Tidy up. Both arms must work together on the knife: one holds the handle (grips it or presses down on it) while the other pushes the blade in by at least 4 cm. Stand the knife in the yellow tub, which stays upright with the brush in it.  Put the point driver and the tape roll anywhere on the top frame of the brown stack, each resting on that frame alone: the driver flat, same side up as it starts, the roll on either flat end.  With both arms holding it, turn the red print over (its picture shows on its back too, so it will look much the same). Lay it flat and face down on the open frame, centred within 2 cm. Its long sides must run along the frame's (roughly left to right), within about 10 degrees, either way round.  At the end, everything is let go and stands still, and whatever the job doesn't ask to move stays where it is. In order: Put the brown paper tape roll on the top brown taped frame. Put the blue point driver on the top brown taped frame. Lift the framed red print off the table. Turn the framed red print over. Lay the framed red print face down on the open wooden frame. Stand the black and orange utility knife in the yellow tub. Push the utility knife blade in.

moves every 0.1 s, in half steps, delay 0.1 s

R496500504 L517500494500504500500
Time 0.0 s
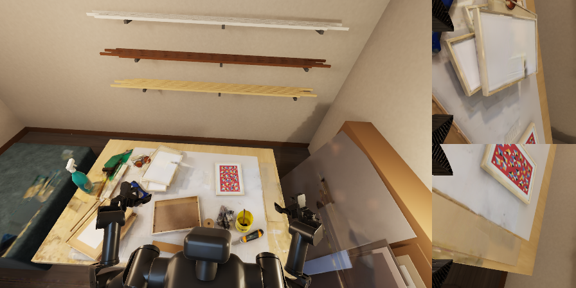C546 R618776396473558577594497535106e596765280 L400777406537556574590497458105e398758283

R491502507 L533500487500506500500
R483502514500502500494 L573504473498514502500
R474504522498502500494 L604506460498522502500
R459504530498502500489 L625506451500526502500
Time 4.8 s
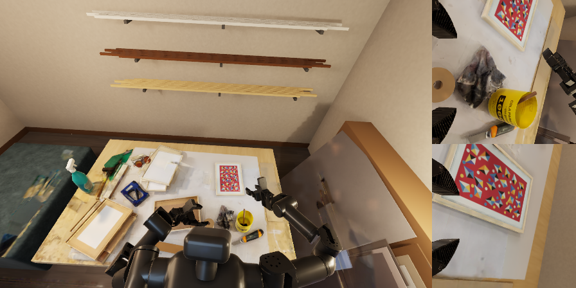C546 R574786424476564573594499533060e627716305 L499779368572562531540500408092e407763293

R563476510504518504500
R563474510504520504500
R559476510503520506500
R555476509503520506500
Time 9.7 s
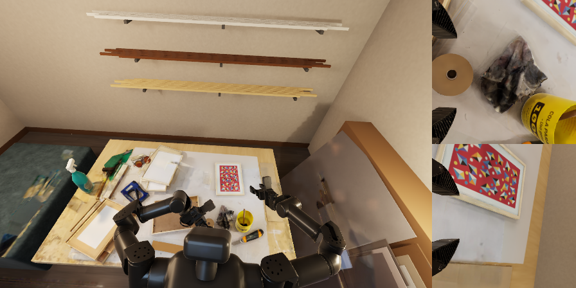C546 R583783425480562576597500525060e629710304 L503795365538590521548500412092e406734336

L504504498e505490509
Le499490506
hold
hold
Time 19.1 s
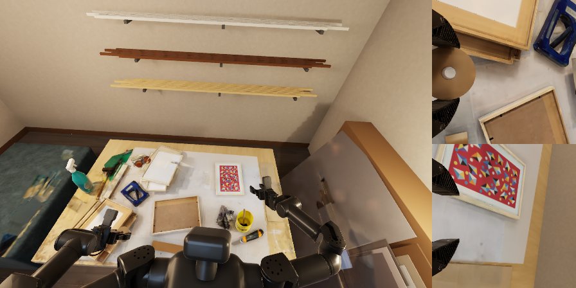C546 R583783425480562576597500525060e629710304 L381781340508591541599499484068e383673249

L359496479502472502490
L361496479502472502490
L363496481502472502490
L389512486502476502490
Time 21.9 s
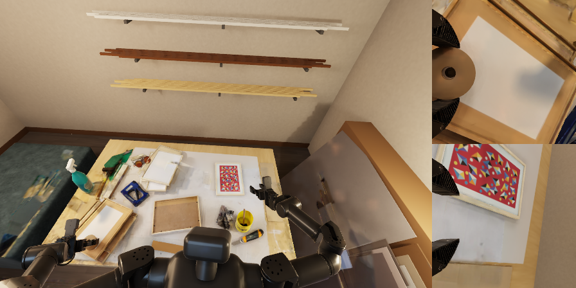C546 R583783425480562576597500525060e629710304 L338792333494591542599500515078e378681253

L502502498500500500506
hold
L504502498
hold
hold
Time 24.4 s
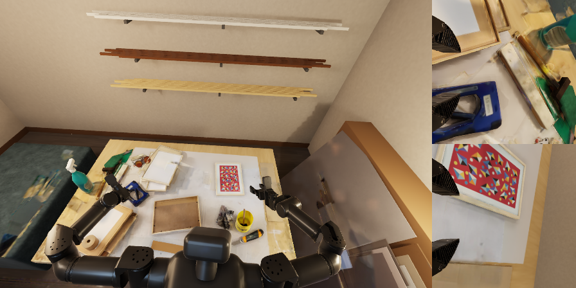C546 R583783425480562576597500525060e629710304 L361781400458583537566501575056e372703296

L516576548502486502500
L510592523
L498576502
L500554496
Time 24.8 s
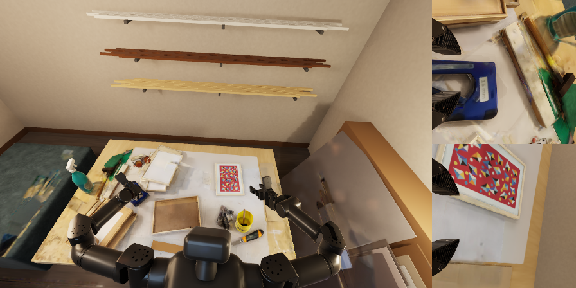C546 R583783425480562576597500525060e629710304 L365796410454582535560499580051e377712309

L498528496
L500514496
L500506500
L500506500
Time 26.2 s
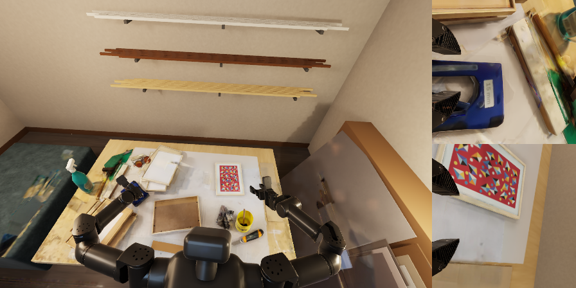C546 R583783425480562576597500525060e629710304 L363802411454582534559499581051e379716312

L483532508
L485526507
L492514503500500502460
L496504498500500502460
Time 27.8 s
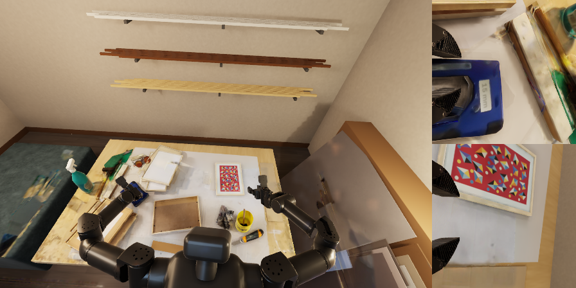C546 R578790425488572569599501516053e624712312 L360807412455583534560500580042e380718314

R440558522468520495484 L484496497
R458542518476514496486 L490480499
R473524513486508497493 L490466501
R495510508494506497500 L491424505
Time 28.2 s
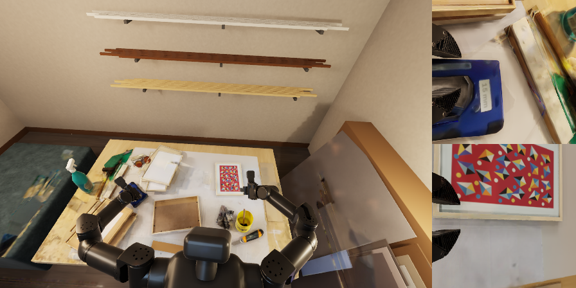C546 R567800428497584554600501505032e612716328 L359806410455583532560502580042e379716312

R496504502 L496386518508500501490
L494366524512500501490
L493370513508502501490
L479412490508524501490
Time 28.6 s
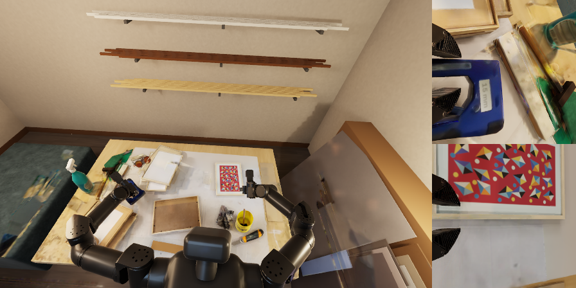C546 R567801429498585552600500503031e610717329 L358789408454583531560503580042e376710307

L466450475510542499490
L449476443504550502490
L448482437504554502490
L446486431504554500490
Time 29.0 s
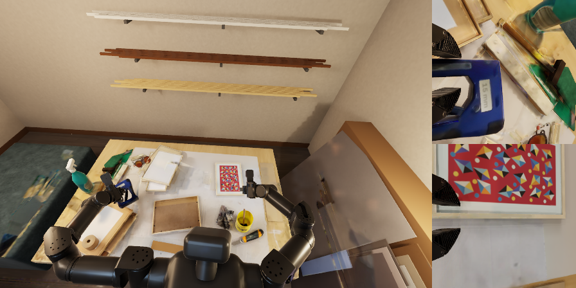C546 R567801429498585552600500503031e610717329 L352782400469583546583500556042e372701293

L446488431502554502490
L444488430502556502490
L446488431504556500490
L446492433504554502490
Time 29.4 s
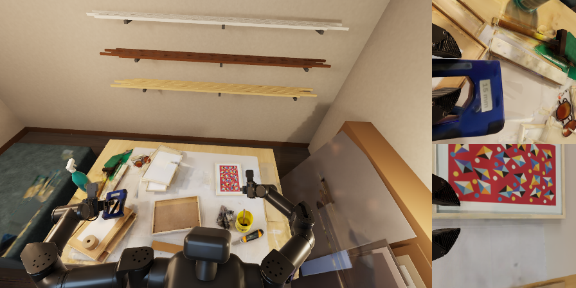C546 R567801429498585552600500503031e610717329 L342781382496583556600499510042e371694278

L449498439502554502490
L462516454502540502490
L465532463502524502490
L484534480502512500490
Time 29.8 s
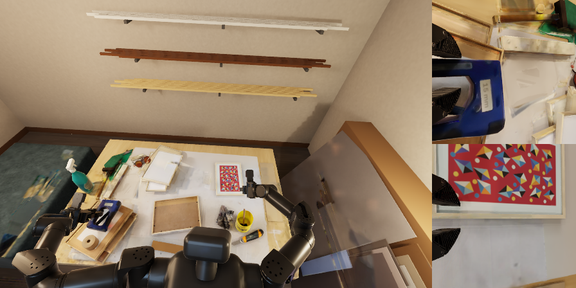C546 R567801429498585552600500503031e610717329 L334785370512582555598499480042e371692275

L492532497
L499512508
L501498508
L499490510
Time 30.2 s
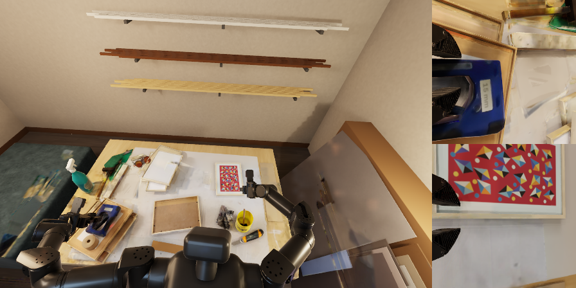C546 R567801429498585552600500503031e610717329 L333791369512583555598499479042e371694277

L499490510
L499490510
L499488510
L501490508
L501494506
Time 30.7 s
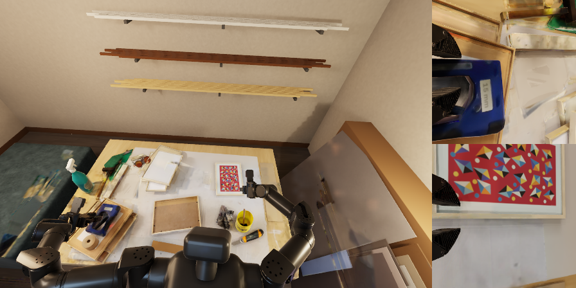C546 R567801429498585552600500503031e610717329 L333790369512582556598500479042e371694277

L500496502
hold
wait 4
R500508500 L502504500
R500516500 L502510500500502500490
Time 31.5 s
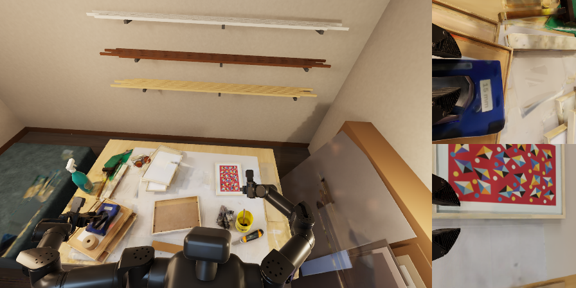C546 R567801429499585552600500503031e610717330 L333789370513582556598500478042e371694277

R500520500 L502520498498504500490
R498522498 L502526496
R498516498 L502524496498504500490
R498512498 L500520496
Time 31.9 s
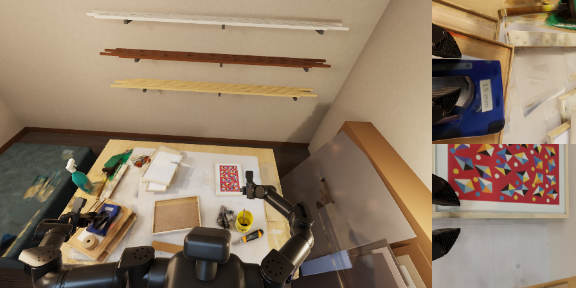C546 R567805429499585552600500503031e609718330 L333792370514582556597500476042e371695278

R500508500 L500514496
R500508500 L502508496
R500506498500500500469 L502506498500500500514
R498504498500500500469 L502506498500500500511
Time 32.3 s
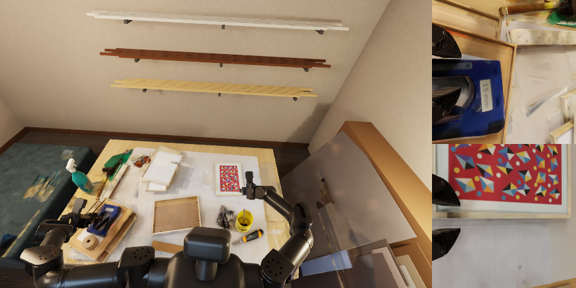C546 R567806429499585552600500503025e609718330 L333793370514582555597500475042e371696279

R498502500500500500480 L500506498498500500509
R500502500500500500492 L501508494
R500502498500500500492 L502506496
R500502498500500500492 L502506498
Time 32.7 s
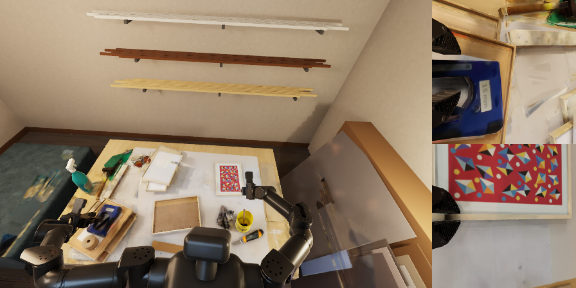C546 R567806429499585552600500503009e609719330 L333793370514582556597500475051e371696279

L502506498
L502504498
hold
hold
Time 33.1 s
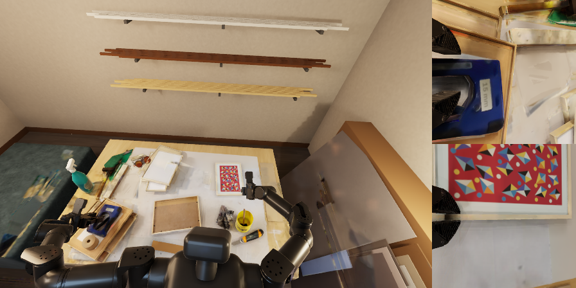C546 R567806429499585552600500503008e609718330 L333794370514582555597500475051e371696279

hold
R500494500 L500484498
R500486502496500502492 L500468498
R500460504490500501492 L504426504
R501436514488500499492 L507396509
R499414528488500499500 L549412531503496494500
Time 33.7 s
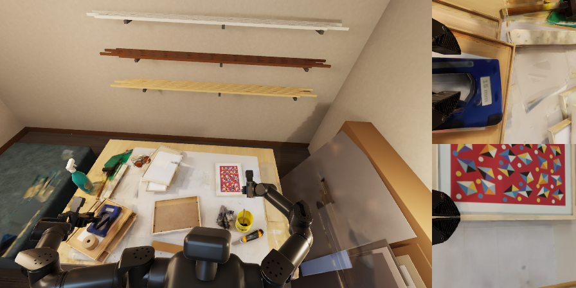C546 R567802428498588547600500503000e607716332 L334785368514583553597499475051e371693276

R497408528486502501500 L592446545501494486500
R497412532488504501500 L626472552500496482500
R500500500500500500500 L500500500500500500500
R500500500500500500500 L500500500500500500500
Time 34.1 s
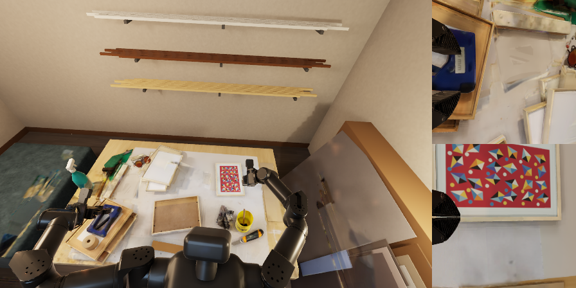C546 R566788432498592539600501502000e601708339 L348777374519583553597492478051e372689273

R499500488492500501500 L504502498496492498500
R497476514 L529492515
R502494504 L503492506
L502494504
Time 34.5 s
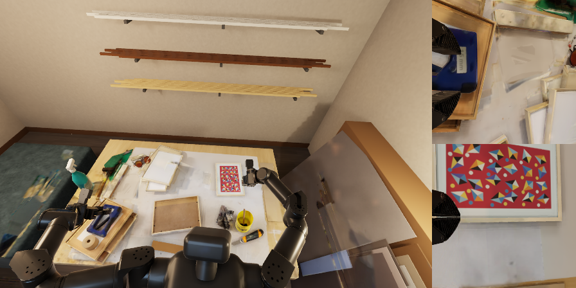C546 R566789431498593537600501502000e601708339 L349778374518583552598491480051e372689273

L502494504
L502494504
L500494504
L500496502
hold
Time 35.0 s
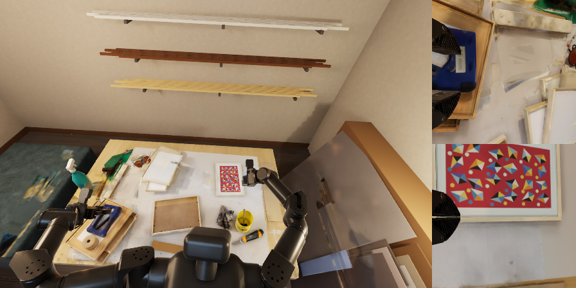C546 R566789431498593537600501502000e601708339 L349777374518583553598491480051e372689273

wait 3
R500502498500500500514 L504482502
R500504498502500500506 L508466503
R502512496506498499506 L550466521499496494500
R503522494506498499500 L593474535495494487500
R499530488508500501510 L626484546496496484500
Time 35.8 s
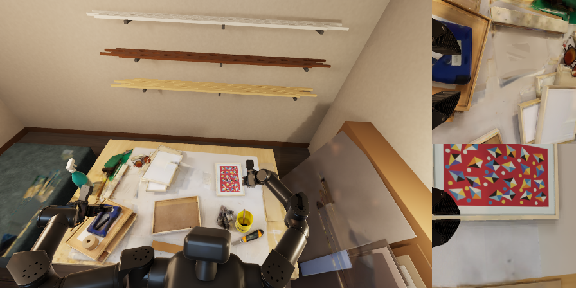C546 R567790431499592540600500502005e603709337 L355772376519583552598488484051e372689273

R501534488512500501509 L632490549496494484500
R503540484510498501515 L636496547496494484500
R501540484510498501511 L636496549496494484500
R501532488510498499512 L634498547494494483500
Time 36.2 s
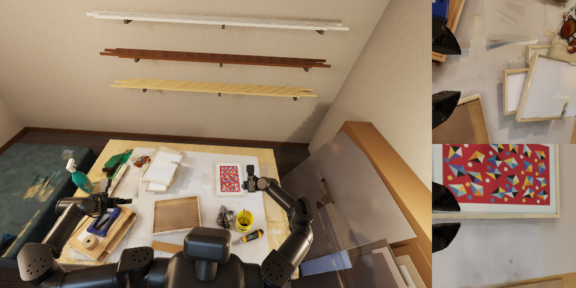C546 R568796430499587549600500502020e608713332 L385770387527582550596474492051e371693281

R499530486506498501507 L634496547494494483500
R497520490504498500506 L634496545494494483500
R499514492 L634498545496494484500
R498508496 L635498539496494482500
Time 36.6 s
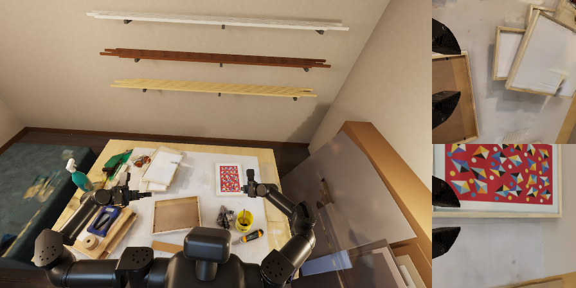C546 R568800429498585552600500503028e611716329 L409769395533581549593463498051e371698291

R498504498 L638502531494494481500
L638506523492494483500
L641508515492494481500
L638508509497480470500
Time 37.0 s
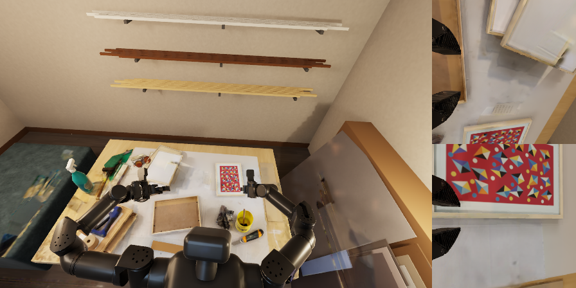C546 R568800429498585552600500504029e611716329 L437767403541577549587451505051e373705301

L634510503502468460500
L634516486502468458500
L638514481500468456500
L639514477500468456505
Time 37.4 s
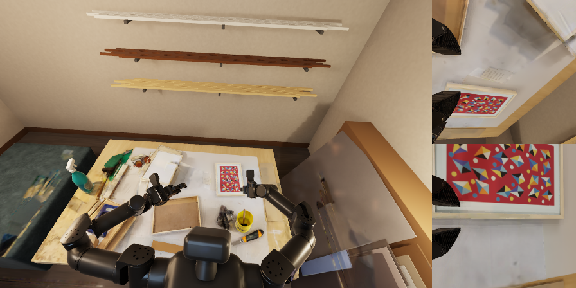C546 R568801428498585552600500504029e611716329 L464765407548562563566428521051e376712306

L641512471502468456505
L642512467500468456505
L644512465500468454500
L633516472500466454500
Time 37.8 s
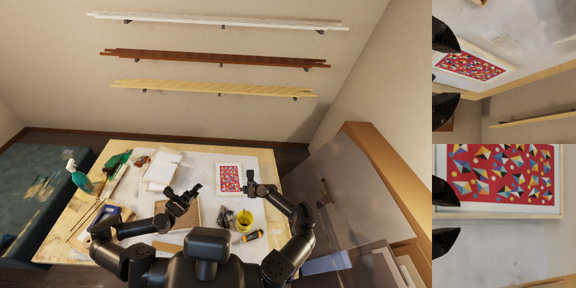C546 R568801428498585552600500504029e611716329 L494763405545539580526408530057e394736318

L627524476498466454500
L609534496499474466500
L595540511498484478500
L556536525497490492500
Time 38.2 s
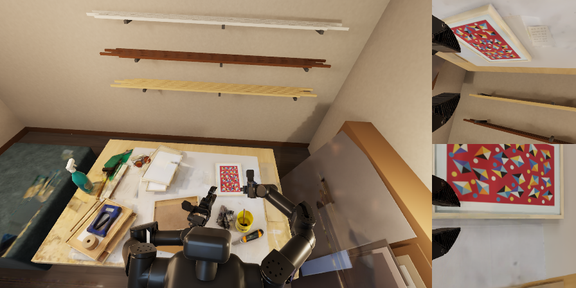C546 R568801428498585552600500504029e611716329 L517767405538527589496405531057e419757323

L530532527e541522488
L508518517e515514487
L500514502
L500508496
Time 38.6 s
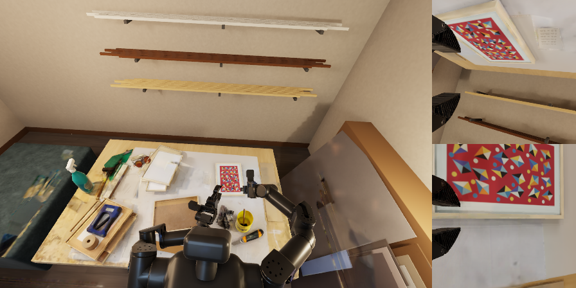C546 R568801428498585552600500504029e611716329 L520769409536527589494405531057e428761322

L502508496
L502508496
L502508496
L502506496
L502504498
hold
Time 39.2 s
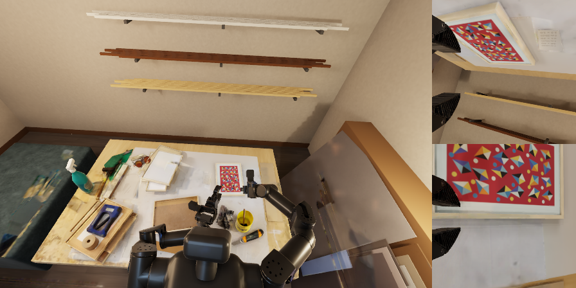C546 R568801428498585552600500504029e611716329 L520770408536528589495405532057e428761322

hold
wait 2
R500510498
R500518496500502500500
R499524494
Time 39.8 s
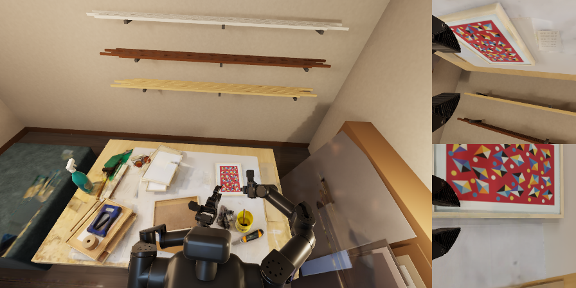C546 R568802428499585552600500503029e611717329 L520770408536528589495406532057e428761321

R498522496
R498516500
R500510500
R500506502
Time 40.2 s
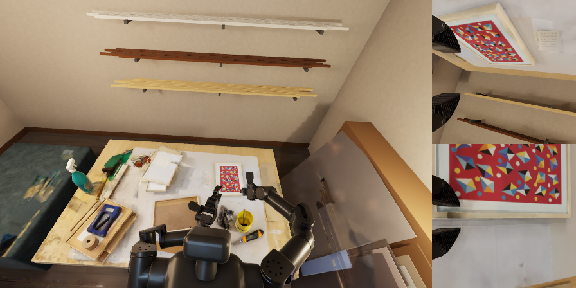C546 R568805428499585552600500503029e610718329 L520770408536528589495406532057e428761321

R500508500
R500508500
R500508500
R500504502
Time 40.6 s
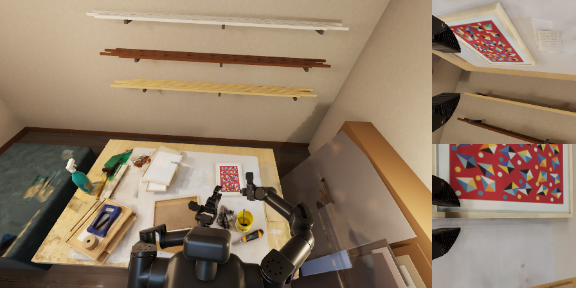C546 R568806428499585552600500503029e610719329 L520770408536528589495406532057e428761321

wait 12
R500504498
R500506498
R500506498
R500508498
R500508498
R500508496
R500508496
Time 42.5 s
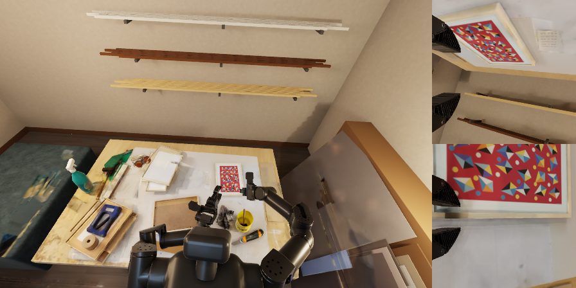C546 R568806429499585553600500503029e610719329 L520770408536528589495406532057e428761321

R500508496
R500508496
R501508494
R503508494
R503508494
R501508494
R501508494
R501508494
R501508494
R503508494
R503508494
R501508494
R501508494
R503508494
R501508494
R501508494500500500471
R503508494500500500471
R507508495498500500480
R507508495498500500491
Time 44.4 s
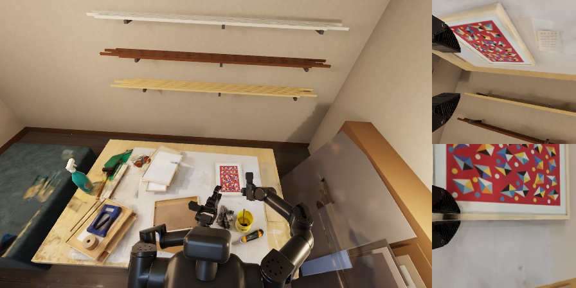C546 R567806429498584554600501503009e610719329 L520770408536528589495406532057e428761321

R507508495498500500491
R507508495498500498491
R507506495
R507506495
R505508494
R507508495
R507506495
R507506495
R507508495
R507508495
R507506495
R507506495
R505508494
R507508495
R507506495
R507498495496500500491 L503510508
R506490497494500499491 L507518515502502498500
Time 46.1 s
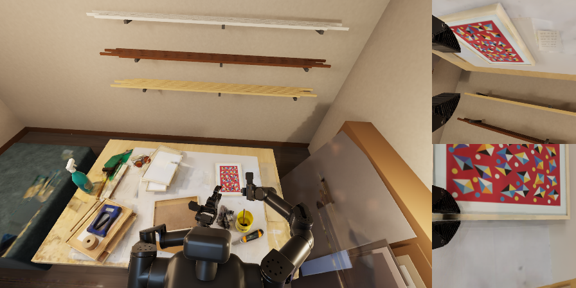C546 R567806429498585553600501503009e610719329 L521771409536528589495406532057e428761321

R504464500490500499491 L509536531
R501440510488500499491 L512550543
R495412528488502499491 L509542537
R493398533488502501491 L506528525
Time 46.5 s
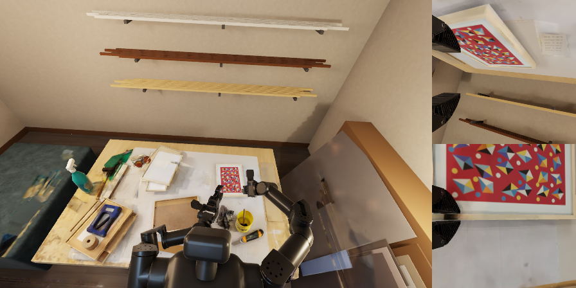C546 R568800426499591541600500503009e606713333 L524779415538527589494405531057e431762320

R492400539492502501491 L501514512
R492412537492504501491 L500504504
R491436527496504502491
R494454524500504500491
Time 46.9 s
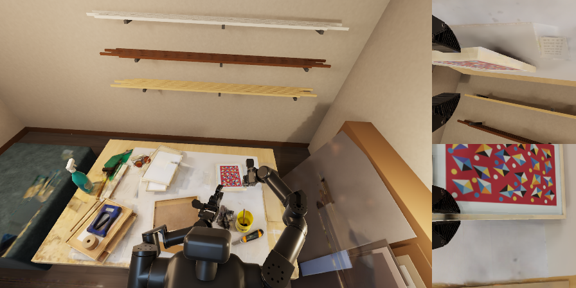C546 R567787430499594534600500502009e600706340 L524781417537527589494405532057e432763320

R497476514
R499484512
R499488508
R499488508
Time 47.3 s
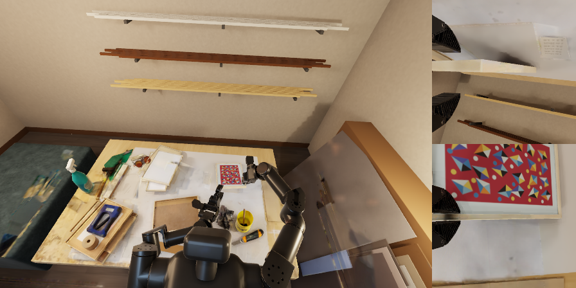C546 R566784431500594533600500501009e597704342 L524781417537527589494405532057e432763320

R499488508
R499488508
R497490506
R498492504
R498494504
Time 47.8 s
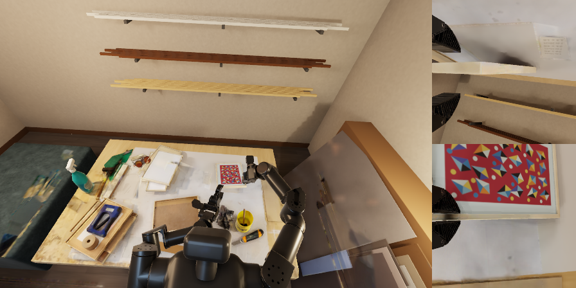C546 R566783432500594534600500500009e597704342 L524781417537527589494405532057e432763320

R498498502
hold
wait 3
L507506511
L516512524
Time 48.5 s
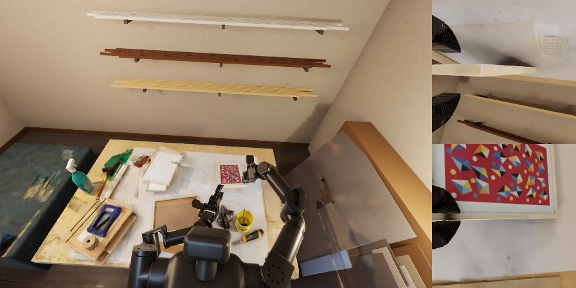C546 R566782432500594534600500500009e597704342 L524781417537527589494405532057e433763321

L524514542
L529512557502500502500
L521508554
L514504543
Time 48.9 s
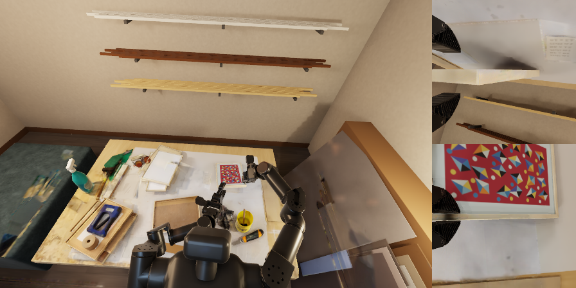C546 R566782432500594534600500500009e597704342 L530785425537528588495405532057e439762323

L506500525502498500460
L501494510502500500460
L502494502502500500460
L500494502502500500471
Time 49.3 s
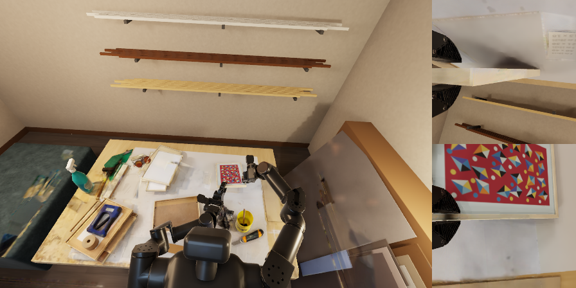C546 R566782432500594534600500500009e597704342 L531786429537528589495405532024e442761325

L500496502500500500482
L500496502500500500482
L500496502500500500482
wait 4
R500500498498500500526
R500500498498500500526
